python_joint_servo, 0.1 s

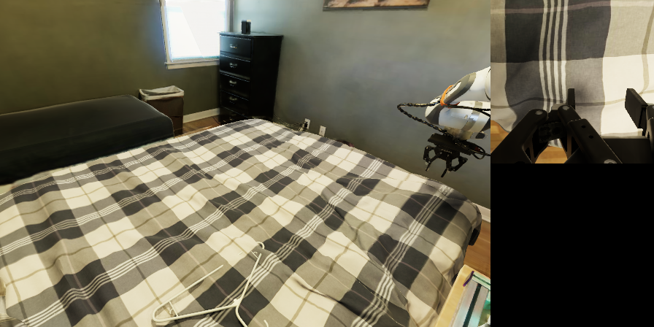R joints -46 42 -21 -91 19 130 15, 316 -623 207, 1 1 -100, 100 0 1, 53. Camera 189 540 721, 65 -56 -52, -63 -77 4
arm.servo_j([-0.802, 0.728, -0.365, -1.583, 0.326, 2.262, 0.265])
arm.gripper.move(0.053)

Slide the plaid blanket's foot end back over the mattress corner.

arm.servo_j([-0.792, 0.745, -0.379, -1.561, 0.326, 2.249, 0.269])
